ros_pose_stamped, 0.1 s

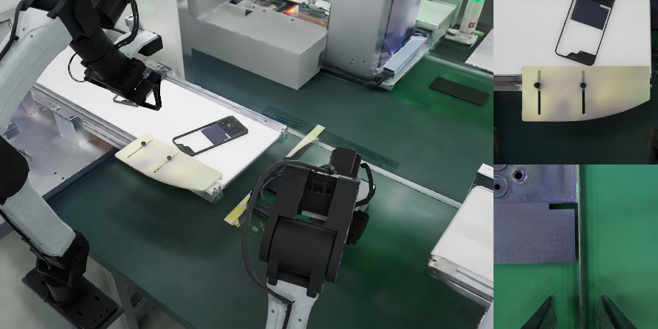R 435 -123 30, 46 0 -89, 1 -100 1, 29. L 273 270 300, 46 -1 -89, 0 -100 2, 98. Camera -214 -358 822, 59 44 -67, 60 -80 0
right_pose: {position: {x: 0.4350, y: -0.1235, z: 0.0300}, orientation: {x: 0.971, y: 0.008, z: 0.238, w: 0.004}}
right_gripper: {position: 0.0293}
left_pose: {position: {x: 0.2729, y: 0.2696, z: 0.3000}, orientation: {x: 0.972, y: 0.004, z: 0.234, w: 0.008}}
left_gripper: {position: 0.0980}

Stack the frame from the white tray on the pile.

right_pose: {position: {x: 0.4320, y: -0.1240, z: 0.0153}, orientation: {x: 0.973, y: 0.012, z: 0.232, w: -0.003}}
right_gripper: {position: 0.0295}
left_pose: {position: {x: 0.2728, y: 0.2696, z: 0.3001}, orientation: {x: 0.972, y: 0.004, z: 0.235, w: 0.008}}
left_gripper: {position: 0.0982}
